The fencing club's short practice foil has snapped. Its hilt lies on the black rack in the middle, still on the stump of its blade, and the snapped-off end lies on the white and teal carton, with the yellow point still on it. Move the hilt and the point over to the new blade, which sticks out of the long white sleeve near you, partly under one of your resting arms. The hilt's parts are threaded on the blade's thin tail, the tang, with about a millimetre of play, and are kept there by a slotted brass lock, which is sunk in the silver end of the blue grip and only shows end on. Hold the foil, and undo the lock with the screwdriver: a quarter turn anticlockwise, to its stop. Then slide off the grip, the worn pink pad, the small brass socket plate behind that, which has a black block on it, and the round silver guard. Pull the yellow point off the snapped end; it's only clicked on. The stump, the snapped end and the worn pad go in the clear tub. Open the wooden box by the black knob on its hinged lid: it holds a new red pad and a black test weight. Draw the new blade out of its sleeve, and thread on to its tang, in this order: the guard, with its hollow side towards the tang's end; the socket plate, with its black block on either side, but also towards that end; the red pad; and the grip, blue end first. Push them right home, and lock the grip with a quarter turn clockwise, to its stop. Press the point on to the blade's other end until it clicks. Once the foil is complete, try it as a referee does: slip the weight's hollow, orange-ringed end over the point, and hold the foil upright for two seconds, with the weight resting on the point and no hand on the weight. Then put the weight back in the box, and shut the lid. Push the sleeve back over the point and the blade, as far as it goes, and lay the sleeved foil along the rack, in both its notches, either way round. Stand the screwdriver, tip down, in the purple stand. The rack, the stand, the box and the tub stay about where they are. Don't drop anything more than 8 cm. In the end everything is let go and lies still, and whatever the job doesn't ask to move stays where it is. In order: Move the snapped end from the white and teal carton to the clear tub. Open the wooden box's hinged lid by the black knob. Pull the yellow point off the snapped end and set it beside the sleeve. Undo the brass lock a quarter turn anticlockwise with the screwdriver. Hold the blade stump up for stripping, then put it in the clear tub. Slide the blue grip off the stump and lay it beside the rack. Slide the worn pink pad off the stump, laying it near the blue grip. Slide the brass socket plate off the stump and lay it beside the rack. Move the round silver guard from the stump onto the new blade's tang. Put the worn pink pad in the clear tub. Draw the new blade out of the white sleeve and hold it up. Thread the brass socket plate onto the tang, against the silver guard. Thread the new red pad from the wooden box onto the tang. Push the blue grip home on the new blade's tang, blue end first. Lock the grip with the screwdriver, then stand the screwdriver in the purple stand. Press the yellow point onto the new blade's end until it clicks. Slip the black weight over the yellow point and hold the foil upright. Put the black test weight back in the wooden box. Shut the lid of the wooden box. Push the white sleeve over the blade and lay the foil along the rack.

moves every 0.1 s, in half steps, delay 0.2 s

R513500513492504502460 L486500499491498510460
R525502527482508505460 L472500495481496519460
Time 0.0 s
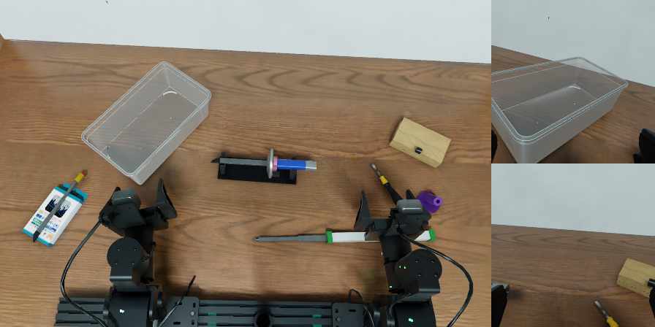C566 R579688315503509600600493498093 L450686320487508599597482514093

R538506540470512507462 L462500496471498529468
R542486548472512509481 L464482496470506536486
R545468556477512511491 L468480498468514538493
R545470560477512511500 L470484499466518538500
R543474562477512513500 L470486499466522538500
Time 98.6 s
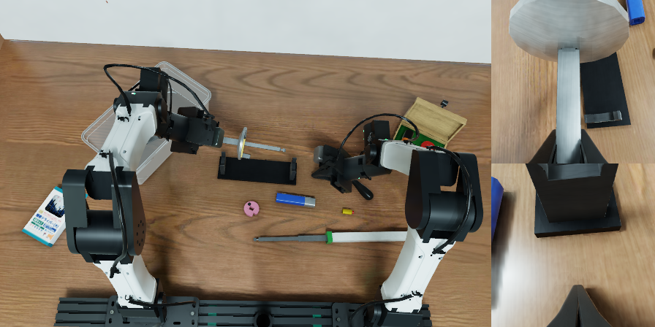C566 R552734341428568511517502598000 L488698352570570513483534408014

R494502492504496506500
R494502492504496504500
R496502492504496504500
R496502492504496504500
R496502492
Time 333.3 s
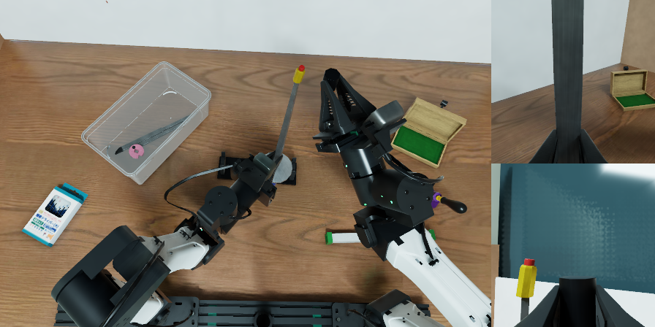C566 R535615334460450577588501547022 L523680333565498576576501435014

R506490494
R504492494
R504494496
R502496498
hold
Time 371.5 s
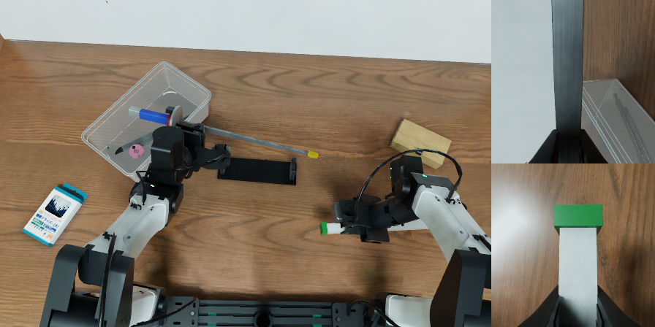C566 R563715302448586498497501600020 L479693358529544585489590458014

R519442595482526509490
R523434605481528511490
R528428621482530509490
R528430621484532509490
R512452585488524509490
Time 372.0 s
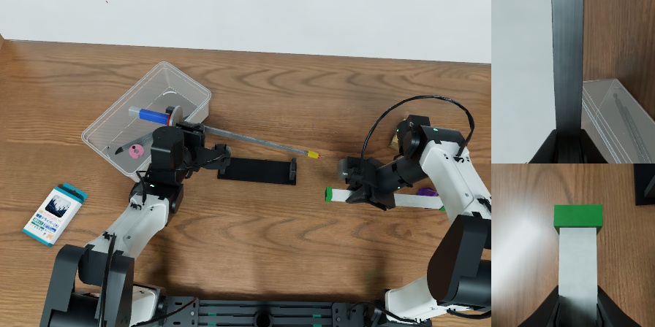C566 R566703318447584493511515598020 L479693358529544585489590458014

R499472554492518508490
R489484529490512508490
R487484527492508506490
R485486525494506506490
R487486523498504506490
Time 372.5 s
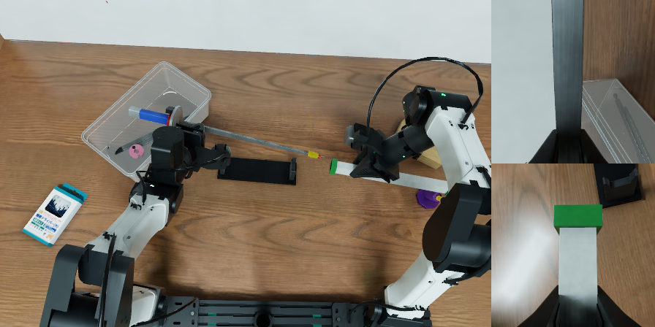C566 R567697329445583490522526594020 L479693358529544585489590458014

R491486520500502506490
R495486520502502506490
R495488520504502506490
R495488518504502506490
R495488518504502506490
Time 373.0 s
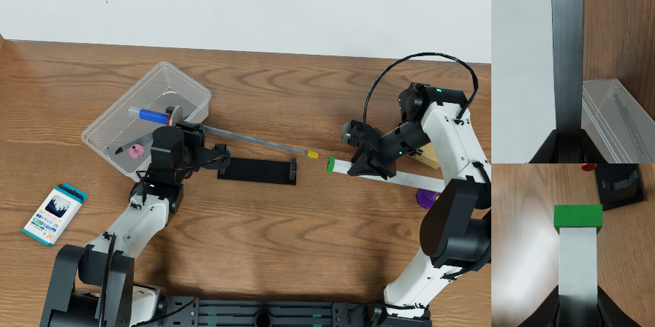C566 R566697329445583488524529593020 L479693358529544585489590458014

R495490514502500506490
R496494508
R498496504
hold
hold
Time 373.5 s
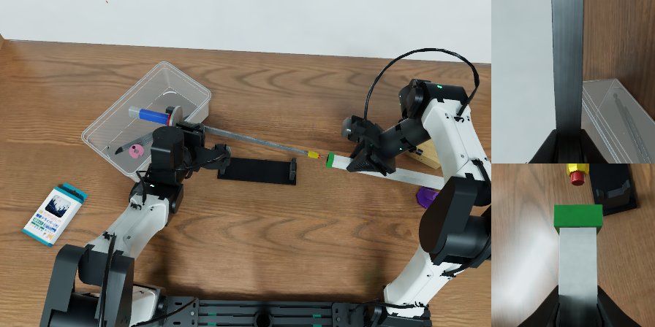C566 R565696331443581489524529593020 L479693358529544585489590458014

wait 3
R494498502
R486498505
R478498507
R474498507
R482500507
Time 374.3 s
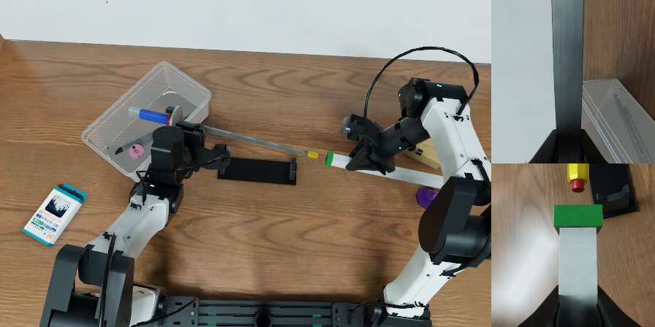C566 R564695332443581489523528593020 L479693358529544585489590458014

R490500506
R496502506
R498502506
R498502504
R498500504
